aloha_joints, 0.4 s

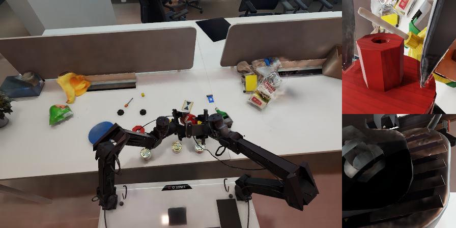R joints 32 65 38 -4 -1 -66, 311 -116 153, 70 45 -55, 66 -10 75, 46. L joints -44 112 52 48 12 62, 352 -91 123, 52 -82 -22, -55 -13 -82, 68. Camera -153 14 913, 57 -2 -82, -6 -100 -2
[-0.777, 1.947, 0.908, 0.832, 0.206, 1.089, 0.78, 0.562, 1.128, 0.658, -0.078, -0.010, -1.149, 0.53]

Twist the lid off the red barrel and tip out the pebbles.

[-0.777, 1.947, 0.908, 0.833, 0.204, 1.090, 0.31, 0.562, 1.129, 0.658, -0.075, -0.010, -1.142, 0.00]
